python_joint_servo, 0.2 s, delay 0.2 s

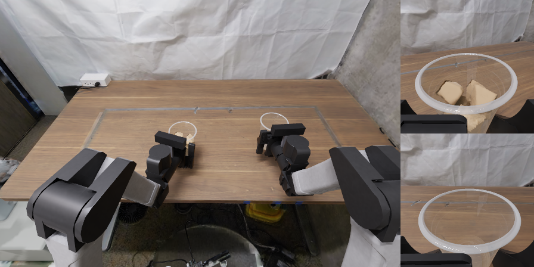R joints 2 117 47 61 -1 0, 512 -227 57, 99 5 -16, 5 -100 0, 70. L joints -18 117 45 62 1 1, 478 91 43, 93 -32 -18, -33 -94 -2, 69. Camera 21 21 618, 69 1 -73, 0 -100 -1
right.servo_j([0.044, 2.037, 0.818, 1.058, -0.011, -0.005])
right.gripper.move(0.070)
left.servo_j([-0.320, 2.046, 0.787, 1.077, 0.012, 0.021])
left.gripper.move(0.069)

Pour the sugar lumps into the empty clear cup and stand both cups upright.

right.servo_j([0.040, 2.124, 0.814, 1.149, 0.002, 0.021])
right.gripper.move(0.068)
left.servo_j([-0.323, 2.104, 0.769, 1.152, -0.002, 0.011])
left.gripper.move(0.066)
